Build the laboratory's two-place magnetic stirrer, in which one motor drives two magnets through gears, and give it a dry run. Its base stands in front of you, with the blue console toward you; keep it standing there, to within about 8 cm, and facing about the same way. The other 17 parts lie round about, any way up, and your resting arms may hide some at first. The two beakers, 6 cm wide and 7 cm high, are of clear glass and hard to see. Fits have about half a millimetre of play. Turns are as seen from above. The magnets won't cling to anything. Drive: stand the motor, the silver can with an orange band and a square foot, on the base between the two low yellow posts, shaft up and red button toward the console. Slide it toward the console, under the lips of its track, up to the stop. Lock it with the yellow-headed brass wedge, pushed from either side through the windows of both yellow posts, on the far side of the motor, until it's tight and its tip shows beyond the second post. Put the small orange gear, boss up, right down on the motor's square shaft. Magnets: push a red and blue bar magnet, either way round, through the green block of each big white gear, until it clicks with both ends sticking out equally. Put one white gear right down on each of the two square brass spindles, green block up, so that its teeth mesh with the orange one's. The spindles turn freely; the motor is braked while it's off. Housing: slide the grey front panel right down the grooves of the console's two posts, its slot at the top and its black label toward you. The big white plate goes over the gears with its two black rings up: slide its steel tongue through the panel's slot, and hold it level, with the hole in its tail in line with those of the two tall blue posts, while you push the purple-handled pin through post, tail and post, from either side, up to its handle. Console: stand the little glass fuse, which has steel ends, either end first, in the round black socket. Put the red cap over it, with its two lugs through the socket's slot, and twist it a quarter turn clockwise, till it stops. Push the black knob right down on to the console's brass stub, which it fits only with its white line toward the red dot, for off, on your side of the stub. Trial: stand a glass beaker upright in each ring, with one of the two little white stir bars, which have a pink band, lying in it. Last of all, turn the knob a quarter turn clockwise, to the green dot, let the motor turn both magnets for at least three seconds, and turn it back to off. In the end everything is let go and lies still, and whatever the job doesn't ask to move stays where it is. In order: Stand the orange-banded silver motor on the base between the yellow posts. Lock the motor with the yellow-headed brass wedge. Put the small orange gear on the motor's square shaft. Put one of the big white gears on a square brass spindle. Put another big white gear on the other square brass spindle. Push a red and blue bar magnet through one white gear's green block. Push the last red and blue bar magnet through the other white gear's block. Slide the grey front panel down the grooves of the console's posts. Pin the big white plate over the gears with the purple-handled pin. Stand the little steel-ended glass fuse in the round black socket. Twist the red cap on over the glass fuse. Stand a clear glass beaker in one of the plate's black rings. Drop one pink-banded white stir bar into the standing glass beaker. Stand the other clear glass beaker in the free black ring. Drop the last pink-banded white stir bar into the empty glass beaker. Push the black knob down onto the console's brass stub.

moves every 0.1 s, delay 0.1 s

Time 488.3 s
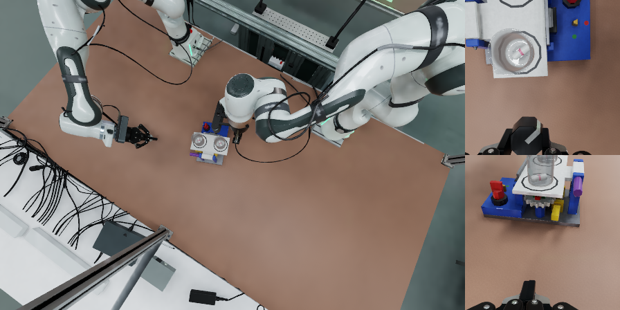C579 R402718315579562499498501400002e374617418 L506687312499600495528505596032e618580327

L422510558505546498490
L425514556505545498490
L438526543505537498490
L451536531505529498490
L467542517505519499490
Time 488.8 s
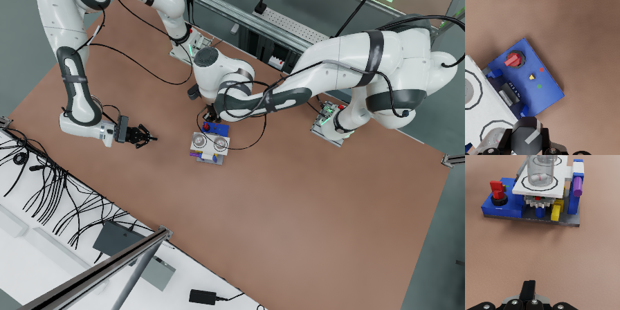C579 R402718315579562499498501400002e374617418 L483690333499600496573504568032e599592322

L479543507504512499490
L485540502504507500490
L487538501503505500490
L489538501503504501490
L490539501503503501490
